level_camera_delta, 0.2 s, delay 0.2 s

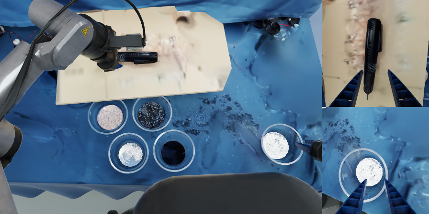R 459 794 123, -30 88 36, 95 23 22, 35. L -132 690 378, 27 93 26, 11 24 -97, 52. Camera 899, 0 96 30, 100 0 0

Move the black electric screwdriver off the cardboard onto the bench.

R509504499500501500501 L505499506502506502501
